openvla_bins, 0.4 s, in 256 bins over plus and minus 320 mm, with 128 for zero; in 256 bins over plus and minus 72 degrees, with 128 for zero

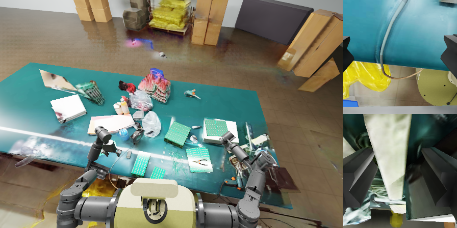R 569 327 1317, 55 36 75, -33 -73 60, 42. L -469 340 1152, -3 70 72, 100 4 0, 78. Camera 1236, 2 -64 -77

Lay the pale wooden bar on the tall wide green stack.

127 127 127 129 128 128 0 128 128 128 128 128 128 255
